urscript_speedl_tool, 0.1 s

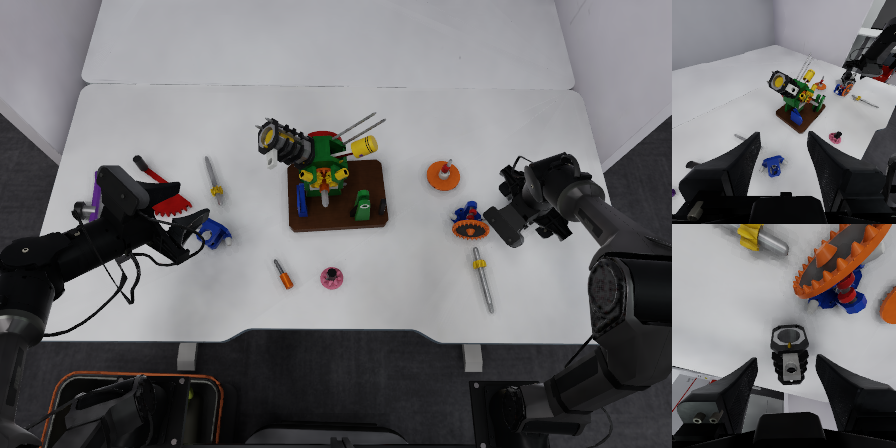R 386 779 355, 26 95 17, -55 0 84, 77. L -219 613 291, 59 49 64, 74 0 -67, 60. Camera 849, 1 92 39, 100 -2 0

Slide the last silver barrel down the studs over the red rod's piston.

speedl(in_tool([0.005, -0.002, 0.003, 0.00, 0.00, 0.00]), a=5) # right
rq_move(57) # right
speedl(in_tool([0.000, 0.000, 0.000, 0.00, 0.00, 0.00]), a=5) # left
rq_move(103) # left
